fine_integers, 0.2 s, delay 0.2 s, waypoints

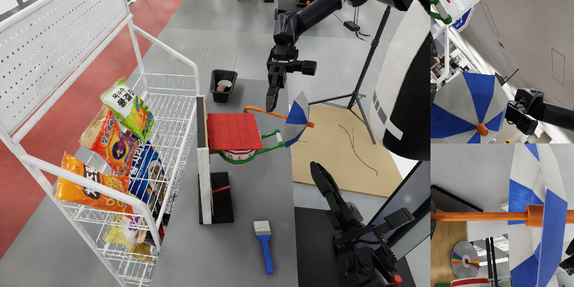R 347 -168 175, 19 91 -38, 23 33 91, 8. L 228 95 202, 43 -87 23, -58 -46 -67, 31. Camera 433 588 763, 9 -69 -71, -99 -13 -1
34703,-16753,17520,4741,25432,17393,834,22804,9539,20223,10584,-14464,22330,3125

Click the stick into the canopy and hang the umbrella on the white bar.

33114,-14779,18616,1717,24384,17252,0,21464,16584,20941,10916,-14659,22219,3250
